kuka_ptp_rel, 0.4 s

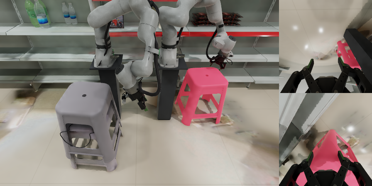R joints 130 -62 160 -105 69 147 -83, 172 -774 458, 20 9 -98, -64 -74 -20, 86. L joints 83 -66 132 -119 114 120 46, -438 -75 534, 1 -48 -88, 100 3 -1, 86. Camera -1276 -33 1349, 77 0 -64, 0 -100 0

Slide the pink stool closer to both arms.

R: PTP_REL {A1 1.31, A2 -0.90, A3 -3.77, A4 -1.50, A5 4.10, A6 -2.46, A7 -2.13}
L: PTP_REL {A1 0.00, A2 0.00, A3 -0.02, A4 0.00, A5 -0.07, A6 -0.07, A7 0.00}
